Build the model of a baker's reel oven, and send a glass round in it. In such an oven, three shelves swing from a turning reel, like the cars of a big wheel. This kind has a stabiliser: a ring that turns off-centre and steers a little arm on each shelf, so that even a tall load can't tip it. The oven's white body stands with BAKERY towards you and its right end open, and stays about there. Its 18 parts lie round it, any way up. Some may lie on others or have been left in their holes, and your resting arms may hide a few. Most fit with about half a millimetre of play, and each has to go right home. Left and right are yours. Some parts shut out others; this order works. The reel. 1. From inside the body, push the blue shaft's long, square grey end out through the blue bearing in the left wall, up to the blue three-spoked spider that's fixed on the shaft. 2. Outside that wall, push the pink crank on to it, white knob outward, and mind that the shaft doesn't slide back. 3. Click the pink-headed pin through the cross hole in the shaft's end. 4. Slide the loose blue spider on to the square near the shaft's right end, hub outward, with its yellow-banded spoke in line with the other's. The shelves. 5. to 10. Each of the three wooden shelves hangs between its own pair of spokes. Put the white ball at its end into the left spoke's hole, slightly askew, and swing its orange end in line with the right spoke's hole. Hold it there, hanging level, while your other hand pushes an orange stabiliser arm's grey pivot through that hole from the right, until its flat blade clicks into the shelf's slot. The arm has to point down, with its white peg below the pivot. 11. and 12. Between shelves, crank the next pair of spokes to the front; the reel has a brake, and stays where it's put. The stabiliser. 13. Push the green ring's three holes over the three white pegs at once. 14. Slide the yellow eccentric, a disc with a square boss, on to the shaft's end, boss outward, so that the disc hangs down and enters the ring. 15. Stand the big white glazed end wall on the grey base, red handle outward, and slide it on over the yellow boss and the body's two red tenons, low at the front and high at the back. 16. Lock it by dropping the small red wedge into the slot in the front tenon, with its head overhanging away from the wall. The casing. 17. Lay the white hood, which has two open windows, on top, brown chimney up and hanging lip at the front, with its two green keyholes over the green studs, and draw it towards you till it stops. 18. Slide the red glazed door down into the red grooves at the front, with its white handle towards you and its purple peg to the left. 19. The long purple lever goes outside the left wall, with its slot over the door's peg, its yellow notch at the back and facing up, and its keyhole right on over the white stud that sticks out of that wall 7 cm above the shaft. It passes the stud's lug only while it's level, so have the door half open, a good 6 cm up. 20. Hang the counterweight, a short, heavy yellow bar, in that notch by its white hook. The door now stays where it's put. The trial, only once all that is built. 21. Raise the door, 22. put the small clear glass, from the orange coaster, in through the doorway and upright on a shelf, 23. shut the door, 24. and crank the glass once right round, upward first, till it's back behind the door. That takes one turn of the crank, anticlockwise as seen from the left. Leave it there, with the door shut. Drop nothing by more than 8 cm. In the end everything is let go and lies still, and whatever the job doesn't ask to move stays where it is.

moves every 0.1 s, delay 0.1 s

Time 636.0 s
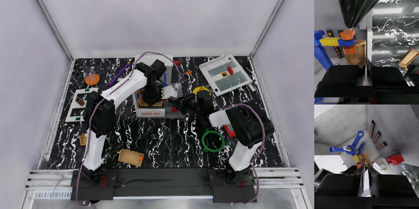C558 R513713389432537563500586449008 L490714382524597497497497400003

R492496493502495501493
R492496493502495501493
R493496493502495501493
R493496493502495501493
R493496494502495501493
R493496494502496501493
R493496494502496501493
R494496494501496501493
R493496494501496501493
R493496494502496501493
R494496494502496501493
R494496494501496501493
R496497496501497501493
R498499498500498500493
R500500500500500500493
hold
R500500500500500500524 L499500500500500500524
R500500500500500500524 L499500500500500500524
R500500500500500500521 L500500500500499500521
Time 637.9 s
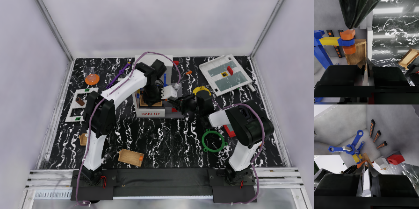C558 R512713388431537562501586449019 L489714382523597497497498400015

R505499505 L503499498
R505498505 L506499497
R505498505 L506499497
R505498505 L505500497
R504498505 L504500498
R504498505 L504500498
R505498505 L504500498
R505498505 L504500498
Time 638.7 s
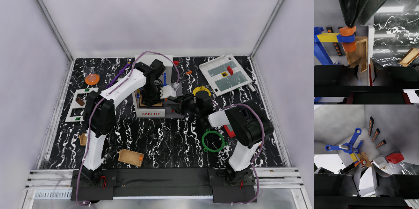C558 R512714387430538561501586449030 L488714382522597497498498400026

R505498505 L504500499
R505498505 L503500499
R505498505 L502500499
R505498505
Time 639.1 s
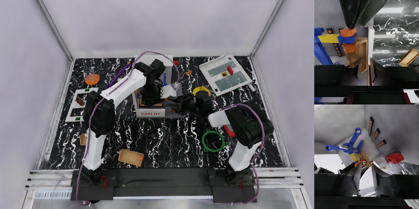C558 R512714387430538561501586449030 L489714382523597497498498400026

R505498505
R505498505
R505498505
R505498505
R505498505
R504500503500501500500
R503501501500500500500
R503501501
R504501501
R505500500
R507499500
R507499500
R507499500
R507499500
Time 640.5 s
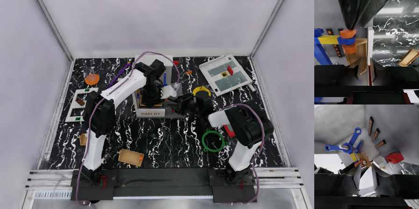C558 R512714387430538561502586449030 L489714382524597497498497400026

R507500500
R507499500
R507500500
R507500500
R507500500
R507500500
R507499500
R507499500
R507500500
R507500500
R506500501
R504500502
R504501501500500500500
R504501501
R505500500
R507499500
R507499500
R507500500
R507500499
R507500499
R507500500
R507500500
R507500500
R507500500
R507500500
R507500500
R506500500
R507500500
R507500500
R506500501
R504500502
R504501502
R504501501
R505500501
R507499500
R507499500
R507499500
R507499500
R507499500
R507499500
R507499500
R507499500
R507499500
R507499500
R507499500
R507499500
R507499500
R507499500
R509499494499500499500 L496494494498501501500
R511499488498499499500 L491488488495502503500
R517496482 L490476491496502502500
R523493477 L491464497499501501500
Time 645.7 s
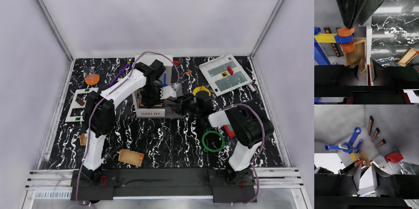C558 R511713386429537559503586450030 L488713380522597495498495400026

R531491477498502499500 L498454507507500497517
R540496484496506497500 L503451512513498495517
R541504491495509496500 L503460511513498496512
R537511500494511495500 L507458504518497494500
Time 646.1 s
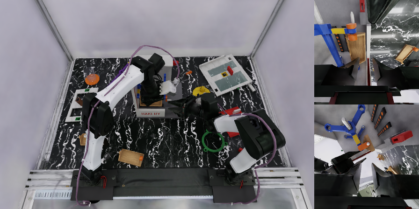C558 R513705377422531554504589454030 L488702381524597500498500400042

R530517504493511495500 L512458496522496492500
R525521506492511495500 L511459483523497491500
R525520508493512495500 L510459478524497490500
R525519509493512495500 L507467486520496491500
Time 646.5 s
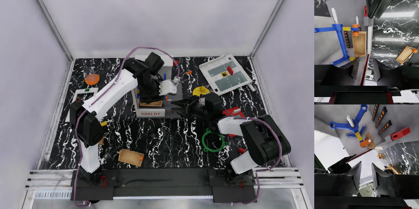C558 R515704375422531554504589454030 L489690376530594516499517402042

R525519509493512495500 L499473490517495492500
R525518509494512495500 L493478490514495494500
R522517509494511496500 L487480486512495495500
R515511507496508496500 L482476483509495495500
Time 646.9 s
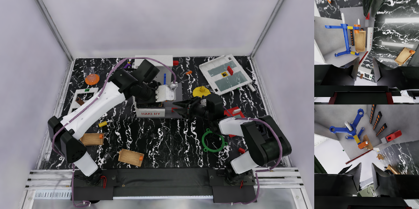C558 R518706376424534556504587451030 L487682367536589530501532405042

R508505506498506498500 L479473485506495494500
R504502504500503499500 L476476487503495495500
R501499503 L471481490494494496500
L466483493486493496500
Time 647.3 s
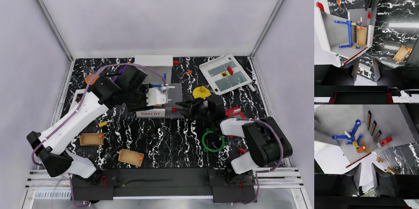C558 R521709377429538559503586449030 L480672360541583537506539408042

L467482508482492494500
L473477519482493491500
L486487518484498492500
L491496523488502493500
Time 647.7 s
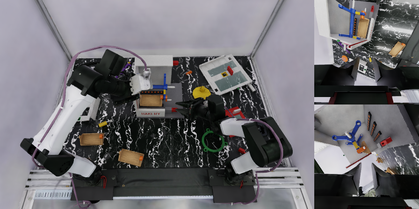C558 R521709377429538559503586449030 L468663363543584534520527406042

L492500527492506493500
L491495536496506492500
L494494533499506493500
L496500535501508494500
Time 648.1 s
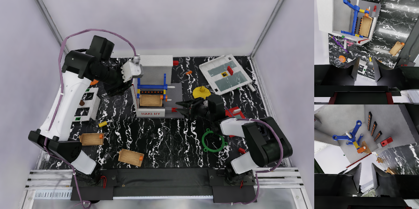C558 R521708377429538559503586449030 L462661371547583528523519405042

L497506536502511494500
L494507545504511493500
L494507542504509494500
L494512541504510495500
